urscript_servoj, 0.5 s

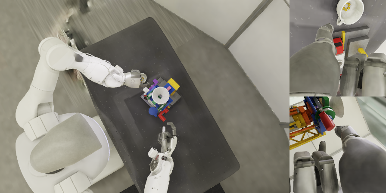R joints 81 -63 -19 98 12 7 19, 486 -127 245, 14 92 36, -70 -16 70, 33, tips -49 -76 196, -46 -116 195, -23 -77 97, -4 -81 91, 15 -88 82. L joints 125 -31 -72 105 -100 -20 -28, 499 179 120, 42 16 -89, 79 -55 28, 79, tips -55 54 200, -54 147 199, -21 75 100, -1 76 94, 18 83 84. Camera 385 -87 1322, 8 14 -99, 87 -50 0
servoj([1.4185, -1.0911, -0.3303, 1.7050, 0.2086, 0.1173, 0.3253]) # right
rq_move(165) # right
set_thumb([-0.049, -0.076, 0.196]) # right
set_index([-0.046, -0.116, 0.195]) # right
set_middle([-0.023, -0.077, 0.097]) # right
set_ring([-0.004, -0.081, 0.091]) # right
set_little([0.015, -0.088, 0.082]) # right
servoj([2.1878, -0.5325, -1.2492, 1.8280, -1.7495, -0.3422, -0.4968]) # left
rq_move(52) # left
set_thumb([-0.055, 0.054, 0.200]) # left
set_index([-0.054, 0.147, 0.199]) # left
set_middle([-0.021, 0.075, 0.100]) # left
set_ring([-0.001, 0.076, 0.094]) # left
set_little([0.018, 0.083, 0.084]) # left

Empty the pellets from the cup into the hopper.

rq_move(160) # right
set_index([-0.045, -0.115, 0.195]) # right
servoj([2.0621, -0.3111, -1.3372, 1.7798, -2.1484, -0.0638, -0.6735]) # left
rq_move(44) # left
